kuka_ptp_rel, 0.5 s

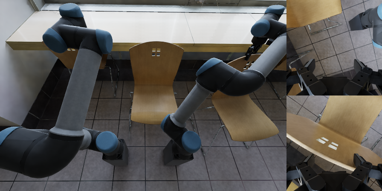R joints -228 -60 45 -79 -102 96, 534 -719 95, -11 -19 -98, -58 81 -9, 85. L joints -192 -109 86 -67 -90 97, 340 316 168, 0 0 -100, -94 34 0, 84. Camera -192 48 684, 55 -1 -83, 0 -100 1

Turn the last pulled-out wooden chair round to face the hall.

R: PTP_REL {A1 -0.50, A2 4.95, A3 -8.27, A4 2.85, A5 1.52, A6 1.55}
R: GRIP(84.9)
L: GRIP(84.5)
